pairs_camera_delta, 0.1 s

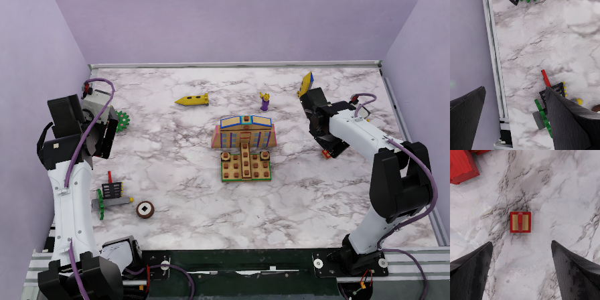R 332 -19 1001, 56 10 82, 53 72 -45, 64. L -353 -23 844, -19 -24 95, 93 26 25, 65. Camera 944, 0 -50 -87

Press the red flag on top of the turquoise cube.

R: position x=+7 y=-7 z=+6 rotation rx=+3.0 ry=+3.1 rz=-0.6 grip=+1 | L: rotation rx=-0.1 ry=+0.0 rz=+0.1 grip=+1
